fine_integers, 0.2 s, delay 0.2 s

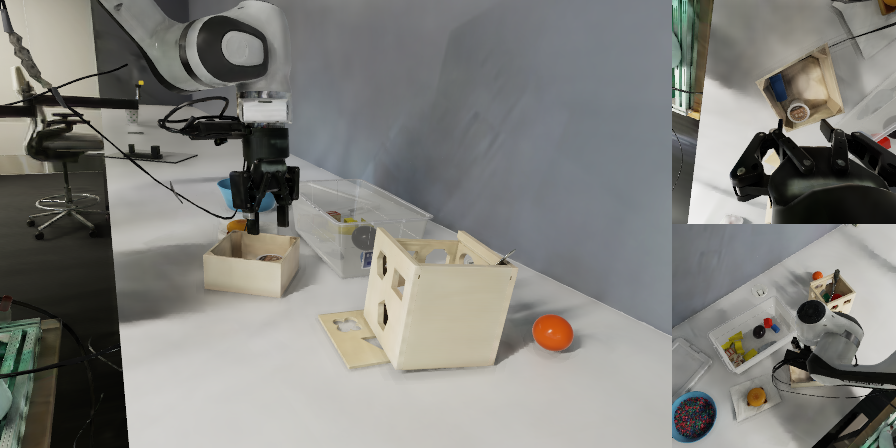R 444 68 105, 1 -14 -99, 88 48 -6, 68. Camera 208 -636 356, 44 85 -31, 90 -44 5
44388,6794,10476,15561,26333,-1809,6777

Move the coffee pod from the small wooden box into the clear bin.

44664,6835,10449,15528,26349,-1847,6801
